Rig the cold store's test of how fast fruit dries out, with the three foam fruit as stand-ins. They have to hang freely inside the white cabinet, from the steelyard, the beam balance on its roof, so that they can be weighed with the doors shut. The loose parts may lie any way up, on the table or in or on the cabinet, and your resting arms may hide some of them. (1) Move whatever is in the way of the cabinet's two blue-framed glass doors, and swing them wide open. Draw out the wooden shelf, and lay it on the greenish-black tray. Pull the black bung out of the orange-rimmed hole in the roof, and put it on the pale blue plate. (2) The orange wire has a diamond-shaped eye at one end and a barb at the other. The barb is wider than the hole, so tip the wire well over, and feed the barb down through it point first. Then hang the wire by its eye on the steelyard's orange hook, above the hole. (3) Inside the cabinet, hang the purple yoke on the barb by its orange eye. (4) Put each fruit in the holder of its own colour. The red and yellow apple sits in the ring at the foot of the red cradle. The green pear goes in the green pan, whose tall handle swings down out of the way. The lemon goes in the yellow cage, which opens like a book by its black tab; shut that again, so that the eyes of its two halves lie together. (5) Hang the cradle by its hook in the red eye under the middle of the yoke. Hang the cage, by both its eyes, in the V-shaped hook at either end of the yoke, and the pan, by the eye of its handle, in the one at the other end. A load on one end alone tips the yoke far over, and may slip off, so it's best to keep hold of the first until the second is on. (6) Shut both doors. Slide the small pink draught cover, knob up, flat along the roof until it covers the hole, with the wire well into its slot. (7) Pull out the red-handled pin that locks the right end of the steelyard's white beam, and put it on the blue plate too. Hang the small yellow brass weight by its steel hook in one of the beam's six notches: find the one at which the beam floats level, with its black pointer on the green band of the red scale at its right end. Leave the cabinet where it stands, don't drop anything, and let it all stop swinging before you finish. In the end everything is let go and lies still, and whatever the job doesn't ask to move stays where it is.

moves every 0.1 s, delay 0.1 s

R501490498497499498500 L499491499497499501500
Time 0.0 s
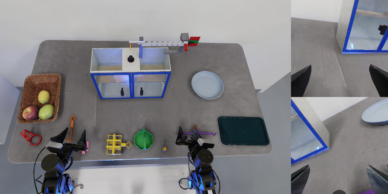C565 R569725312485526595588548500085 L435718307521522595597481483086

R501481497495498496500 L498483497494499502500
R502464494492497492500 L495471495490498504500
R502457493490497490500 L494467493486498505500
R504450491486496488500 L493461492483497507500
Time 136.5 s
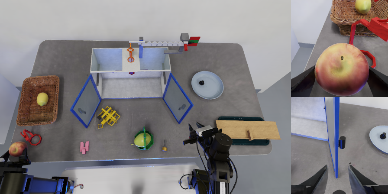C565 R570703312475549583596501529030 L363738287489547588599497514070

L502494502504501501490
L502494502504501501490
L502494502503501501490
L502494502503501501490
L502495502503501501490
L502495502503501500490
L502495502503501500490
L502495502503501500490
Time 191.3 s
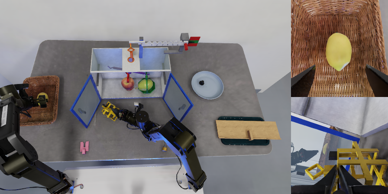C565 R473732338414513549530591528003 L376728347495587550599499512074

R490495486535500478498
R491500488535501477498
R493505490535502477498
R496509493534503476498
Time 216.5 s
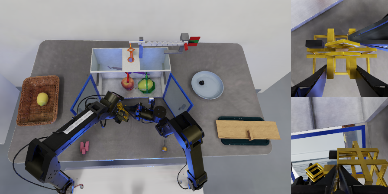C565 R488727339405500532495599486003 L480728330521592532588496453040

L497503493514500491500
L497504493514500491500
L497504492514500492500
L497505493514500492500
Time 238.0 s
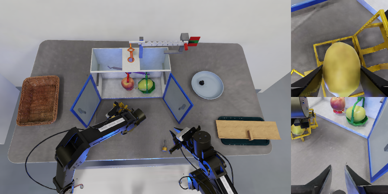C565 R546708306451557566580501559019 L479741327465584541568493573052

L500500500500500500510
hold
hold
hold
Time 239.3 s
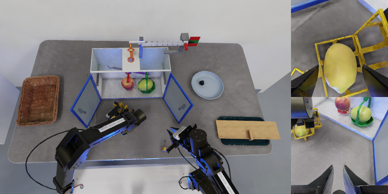C565 R541710308448558563577501563013 L480740326465584540568494573064

R460508535503494502500 L503473484500502499500
R455508538504493502500 L497472482499505498500
R450507541504492502493 L473475476499514499500
R447505544505491503493 L452480471499523500500
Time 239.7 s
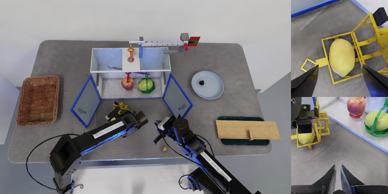C565 R525717319442558557571502571004 L480730320469585542572492569064

R445506545505490503500 L442479474503527500500
R444507543504489503500 L445476480506528499500
R444508541504490503500 L445476485510530499500
R445510539503491503500 L445478488511531499500
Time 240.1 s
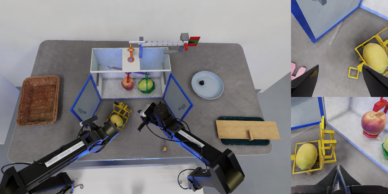C565 R504722335434556550562502579000 L457722308484584553589489544064

R451507523502494502500 L454482494514533501500
R457503507502497501500 L463486499516536503500
R467499488 L474489504517537506500
R475498477 L482489508519537509500
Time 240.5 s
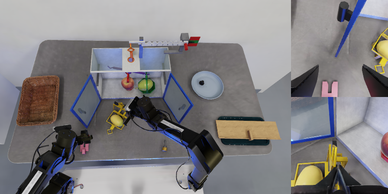C565 R486724340429553546555501584000 L437718304505575566599486508064

R481502472 L487488512519538509500
R482506471 L488486515520538508500
R483514473 L493483520519537503500
R484519474 L496481524517536499500
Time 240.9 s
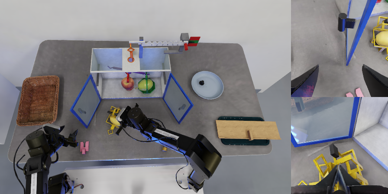C565 R478725328429553546554500584000 L428717308528565571595494468064

R486526479 L500479527514531498500
R488531482 L503482527511527498500
R493528489 L506485522508522498500
R495523495 L506488518506518497500
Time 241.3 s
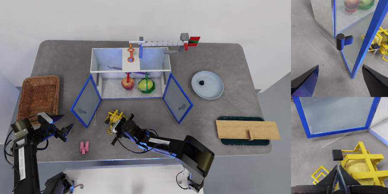C565 R473735318429554546554500584000 L426713318554556563577497437064

R497520499 L506489513504513497500
R499519499 L507491510504510498500
R500512500 L506492506503507498500
R500506502 L505492503503505498500
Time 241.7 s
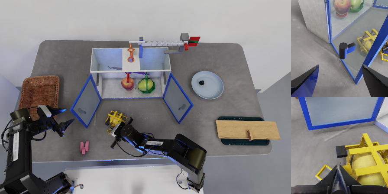C565 R472741317429553546555500584000 L426712323563554556568497426064

R502505501 L504492501503503498500
R502505501 L504492501503502498500
R502505501 L504492501503501498500
R502505501 L503492501502501498500
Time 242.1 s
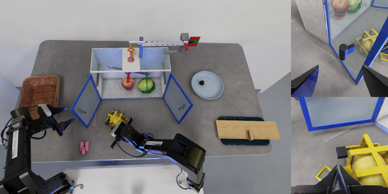C565 R472741317429552547555500584000 L427712323564554554566497425064

R502506501 L503493501502501498500
R502505501 L503493501502501498500
R502505501 L503494501502501498500
R503505501 L503494501502501498500
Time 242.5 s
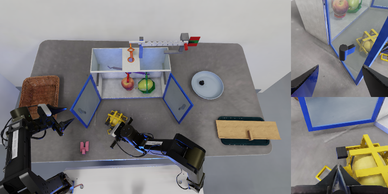C565 R472741317429552547555500584000 L427711323564554554566497425064

R502505500 L503493501502501498500
R502505500 L503493501502501498500
R503505501 L503493501502501498500
R502505501 L503494500502501498500
R502505500 L504494500502501498500
R502505500 L503495500502501498500
R502505501 L503495501
R502505501 L502496501
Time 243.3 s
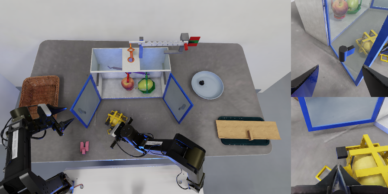C565 R472741317429552547555500583000 L427711323565554555566498425064

R503505501 L502496501
R502505500 L502496500
R502505500 L502496500
R503505501 L502496501
R502505501 L502496501
R502505501 L502495500
R503505501 L502496500
R503505501 L502496500
R504499499 L502496501
R506492498 L502496501
R508482497499501498527 L502496500
R509476497499501498527 L502496500
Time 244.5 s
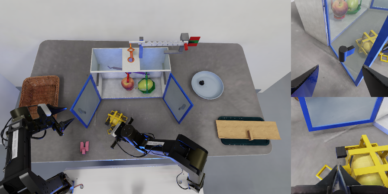C565 R473739316429553547555500583004 L427711323565553554566497425064

R516475498498499495519 L502496500
R522476501498498493500 L502496500
R530492505497495496540 L502496500
R532509505496493499540 L502497501
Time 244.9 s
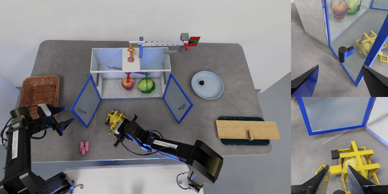C565 R479728317431556545555499584033 L427710323565553555565497424064

R531518504495493501540 L501498501
R516508501498495502526
R510504502502495505514
R509507502505495507500
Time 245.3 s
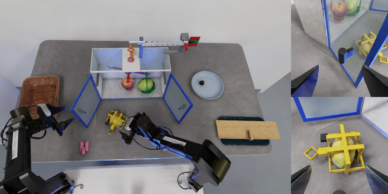C565 R489733319428558538550504587082 L427710323565552555565498424064

R511509504505496507500
R506504503504496506500
R503502503505497506500
R503504502505497506500
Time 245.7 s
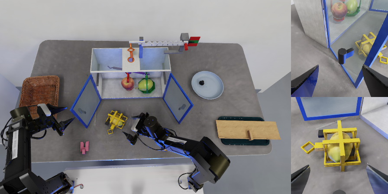C565 R493736320422551538546504589084 L427710323566552555565498424064

R504506502505497505500
R503503502505498505500
R503503502505498505500
R503504502505498505500
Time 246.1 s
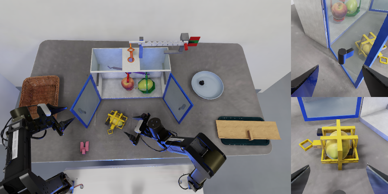C565 R495738320419544538544503590084 L428710324566552555565498424064

R502502501504498503500
R501500500503498502500
R501500500
R501502500
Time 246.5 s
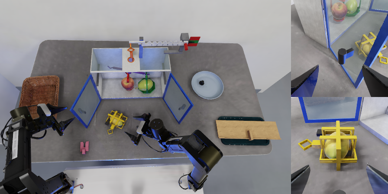C565 R495739320417539538542501591084 L428710324566552555565498424064

hold
hold
hold
R492505504
R485508508
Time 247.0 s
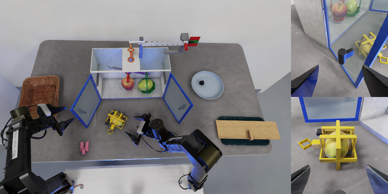C565 R495740321416539538542501591084 L428710324566552555565498424064

R481508510
R483505510
R486505508
R492503505
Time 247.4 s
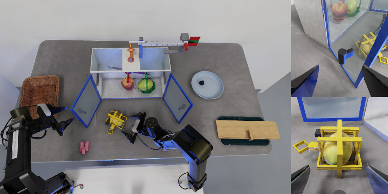C565 R489743323416540537540501591084 L428710324566552555565498424064

R493502505
R493502505
R492503505
R493503505
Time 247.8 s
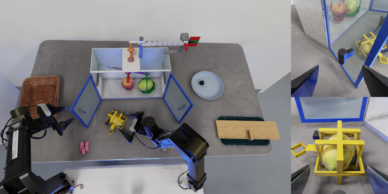C565 R486744324416539537540500591084 L428710324566552555565498424064

R493502505
R493502505
R495502503
R497501502
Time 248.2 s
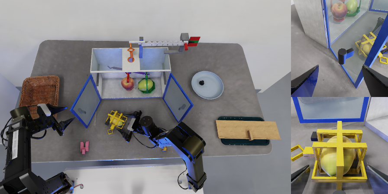C565 R484745326416539537540500591084 L428710324566552555565498424064

R499500502
R499500502
hold
hold
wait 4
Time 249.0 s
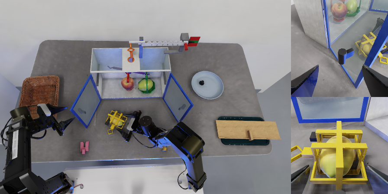C565 R483746326416539537541500591084 L428710324566552555565498424064

hold
hold
R500500500501500501460
R500500500501500501460
R500500500500499500460
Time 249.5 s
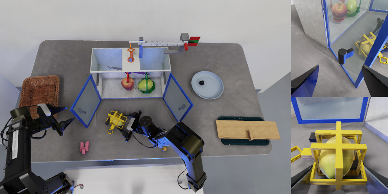C565 R483746326416539538541500591071 L428710324566552555565498424064

R501500499500499500460
R501500499500500500460
R501500499500500500460
hold
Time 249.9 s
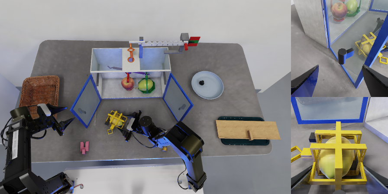C565 R483746326416538538541500591070 L428710324566552555565498424064

hold
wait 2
R501494500
R500487500
R499478501499501500490
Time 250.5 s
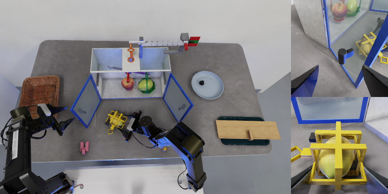C565 R483745326416539538541500591070 L428710324566552555565498424064

R499474501
R495474504495505503490
R493478507492509505490
R491484511488514509490
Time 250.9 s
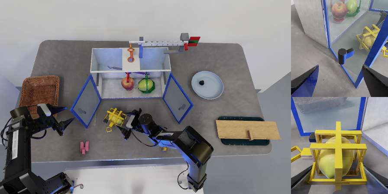C565 R483736327417539540545504589070 L428710324566552555565498424064

R491487514485518511490
R491488515485521514490
R493489515486522515490
R494488516488522516490
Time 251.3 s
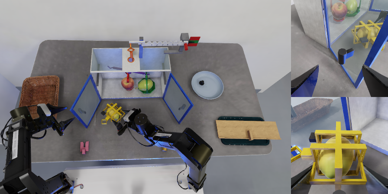C565 R480732331423537551562525575070 L428710324566552555565498424064

R495485517490522517490
R495484516492521519490
R495485515492521520490
R495484515492520521490
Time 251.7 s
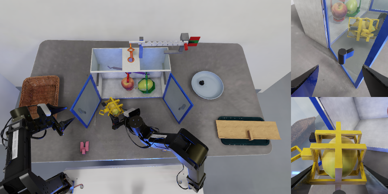C565 R478729336432531566572547551070 L428710324566552555565498424064

R495483516493519522490
R496484517493519523490
R496484517493518524490
R495483518493516524490
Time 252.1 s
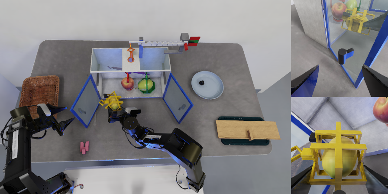C565 R476725341443523579566569528070 L428710324566552555565498424064

R495482519494515525490
R494482521494514526490
R493482523494512526490
R493483524495509525490
